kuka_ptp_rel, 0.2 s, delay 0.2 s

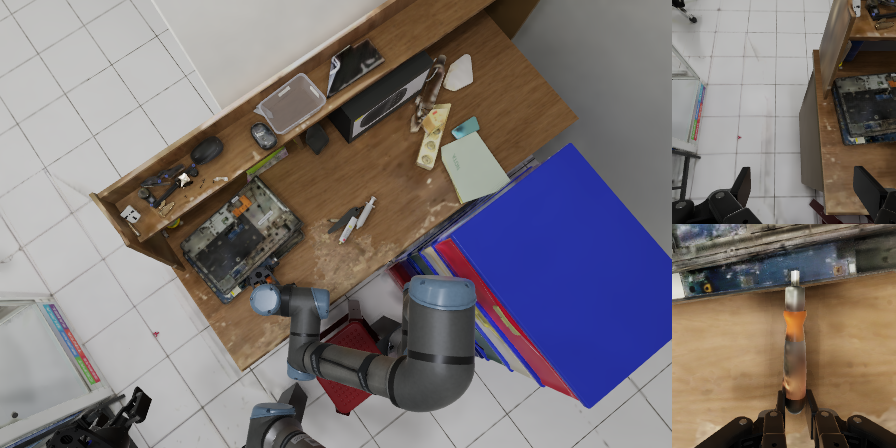R joints -40 -98 -130 -42 90 52, 373 -38 34, -1 0 -100, -6 -100 0, 21. L joints -45 -53 -111 -86 69 41, 374 319 420, 48 -3 -88, -1 -100 3, 87. Camera 291 -187 1345, 13 -10 -99, -60 -80 0

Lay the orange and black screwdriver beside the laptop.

R: PTP_REL {A1 -0.17, A2 0.07, A3 -0.20, A4 0.39, A5 0.04, A6 -0.01}
R: GRIP(0.4)
